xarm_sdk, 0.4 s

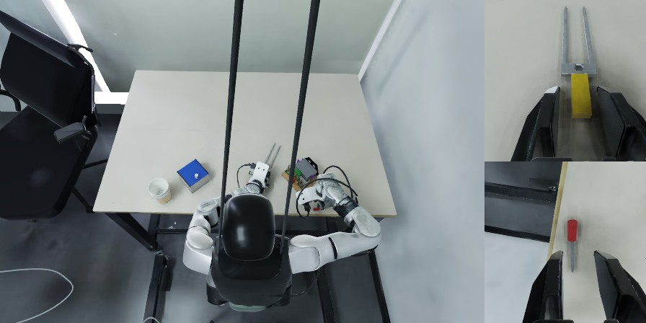R 236 -265 61, 1 -9 -100, 98 20 -1, 22. L 397 -76 15, 82 -36 -44, -40 -92 0, 29. Camera -163 33 1019, 51 -1 -86, 1 -100 2
right.set_servo_cartesian([235.9, -264.5, 61.4, -179.3, 5.3, 101.8])
right.set_gripper_position(227)
left.set_servo_cartesian([396.5, -75.8, 14.9, 179.8, -64.1, -23.5])
left.set_gripper_position(302)

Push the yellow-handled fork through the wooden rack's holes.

right.set_servo_cartesian([235.7, -264.7, 61.3, -179.3, 5.3, 101.8])
right.set_gripper_position(240)
left.set_servo_cartesian([396.6, -75.5, 14.8, 180.1, -64.1, -23.7])
left.set_gripper_position(0)
